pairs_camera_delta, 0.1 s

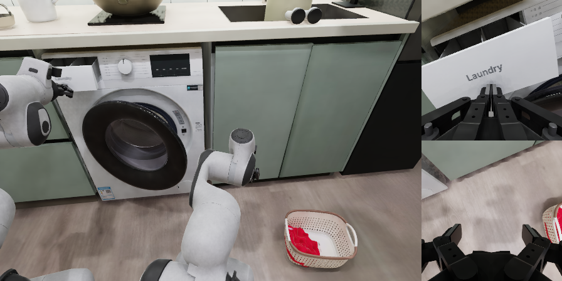R 131 158 1031, 10 53 84, 96 18 -23, 85. L -513 -184 832, -12 -27 96, 95 26 19, 1. Camera 1157, 0 -78 -62

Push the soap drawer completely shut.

R: position x=+0 y=+0 z=+0 grip=+1 | L: position x=-5 y=-24 z=+29 rotation rx=+0.1 ry=-0.1 rz=-0.1 grip=-1
